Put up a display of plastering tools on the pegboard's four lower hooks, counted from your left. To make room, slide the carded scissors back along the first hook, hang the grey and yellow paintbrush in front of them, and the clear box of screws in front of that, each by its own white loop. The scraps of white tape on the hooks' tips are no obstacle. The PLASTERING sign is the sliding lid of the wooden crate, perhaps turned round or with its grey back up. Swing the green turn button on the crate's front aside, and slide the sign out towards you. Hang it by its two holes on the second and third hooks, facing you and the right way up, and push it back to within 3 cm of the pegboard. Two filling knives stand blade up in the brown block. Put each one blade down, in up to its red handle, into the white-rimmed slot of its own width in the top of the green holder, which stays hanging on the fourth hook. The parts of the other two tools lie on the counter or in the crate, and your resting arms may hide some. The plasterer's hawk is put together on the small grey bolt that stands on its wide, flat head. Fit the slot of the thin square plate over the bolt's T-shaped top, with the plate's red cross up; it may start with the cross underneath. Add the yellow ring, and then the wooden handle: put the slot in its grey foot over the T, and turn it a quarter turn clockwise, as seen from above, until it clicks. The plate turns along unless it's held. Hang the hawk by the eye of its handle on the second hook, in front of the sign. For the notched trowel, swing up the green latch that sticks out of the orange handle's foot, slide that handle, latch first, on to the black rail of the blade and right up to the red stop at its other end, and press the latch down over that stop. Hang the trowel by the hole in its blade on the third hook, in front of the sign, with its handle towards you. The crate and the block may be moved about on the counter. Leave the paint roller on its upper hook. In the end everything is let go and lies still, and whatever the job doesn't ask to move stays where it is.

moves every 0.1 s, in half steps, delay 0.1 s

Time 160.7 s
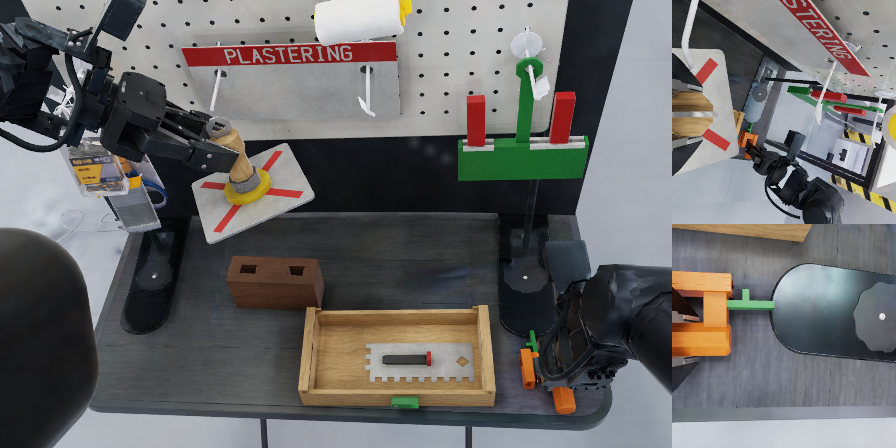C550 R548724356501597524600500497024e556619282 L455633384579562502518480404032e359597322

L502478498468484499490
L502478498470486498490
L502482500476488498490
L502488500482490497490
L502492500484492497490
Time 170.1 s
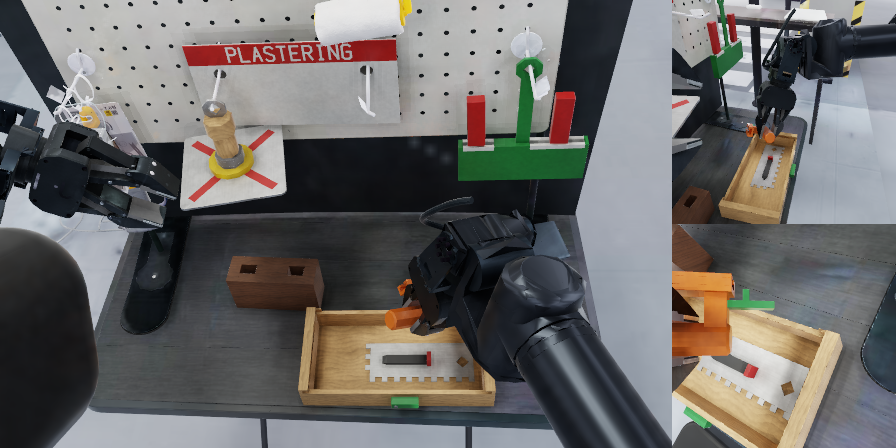C550 R501697369467592520523528407024e540637275 L439636370582557498443582499038e346604312

R452492506493532517490 L534526497522492496500
R462494505495524512490 L538558479514484497500e478558454
R472496502497516510490 L538566475514482497500e482562449
R482498501496512506490 L536558473512484497500
R490500499498506504490e504498502 L536560471512486497500
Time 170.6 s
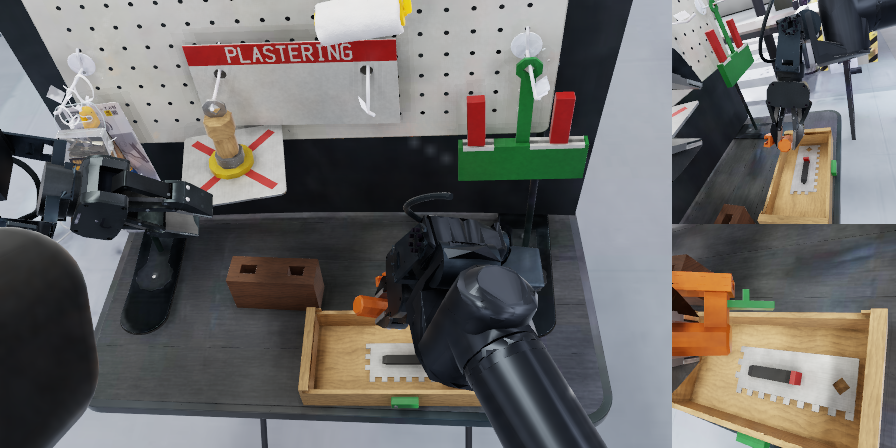C550 R492696371462589524499526403024e532641274 L448644371582554517443581515038e345613306

R496500498e512494503 L538562477514482497500
L542566473514482497500
L544566468514484495500
L546566468514484495500
L546566468512482497500
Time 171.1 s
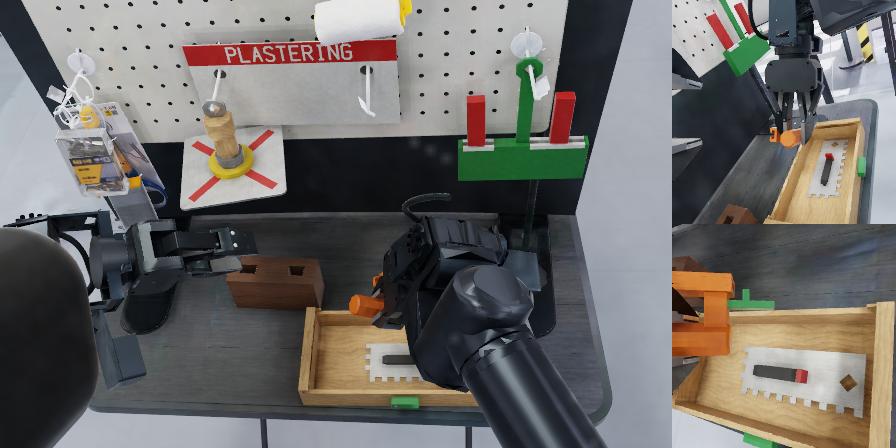C550 R491696371461589524497525403024e533641274 L455656368579548538443580519038e345623297

L548566468512482495500
L550566470512482495500
Re510494503 L548568468512484495500
Re512492505 L546564472512484497500
L538558475510484497500
